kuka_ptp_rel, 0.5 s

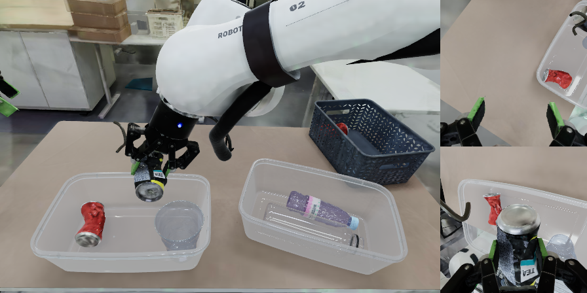R joints 43 1 13 -121 26 140 31, 299 143 172, -7 43 -90, 17 -88 -44, 56. L joints -27 -48 35 -142 -3 113 64, 388 419 270, 17 -47 -87, -88 -47 8, 83. Camera -94 20 545, 79 -4 -61, -2 -100 4

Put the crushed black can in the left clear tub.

R: PTP_REL {A1 3.63, A2 7.50, A3 2.97, A4 6.95, A5 -0.95, A6 4.42, A7 4.12}
R: GRIP(15.2)
